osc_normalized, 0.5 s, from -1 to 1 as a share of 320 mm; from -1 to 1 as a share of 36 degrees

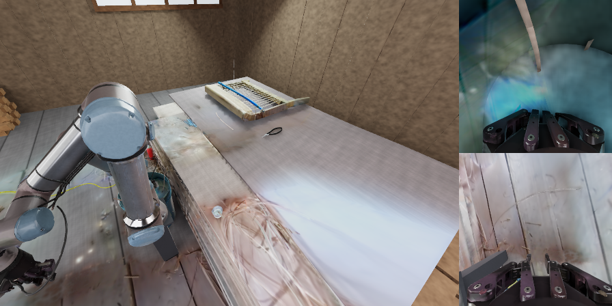R -360 -374 193, 3 0 -100, -97 25 -3, 32. L 17 33 -142, 12 24 -96, 4 -97 -24, 3. Camera 60 -872 919, 41 64 -65, 84 -54 0

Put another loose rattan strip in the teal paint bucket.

[0.000, 0.000, 0.000, 0.000, 0.000, 0.000, 0.27, 0.013, 0.026, -0.042, 0.136, 0.117, -0.508, 1.00]
